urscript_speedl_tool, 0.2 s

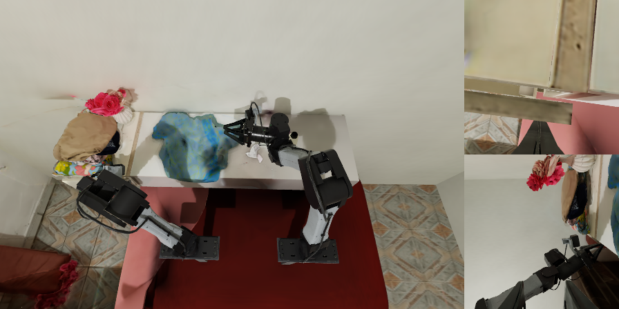R -22 741 479, -98 0 18, 0 100 -2, 29. L -452 973 357, -6 82 57, 99 -1 12, 0. Camera 1062, -1 89 46, 100 1 0

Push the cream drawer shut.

speedl(in_tool([0.000, 0.000, 0.000, 0.00, 0.00, 0.00]), a=5) # right
rq_move(177) # right
speedl(in_tool([0.049, 0.011, 0.035, 0.01, 0.00, -0.01]), a=5) # left
rq_move(255) # left
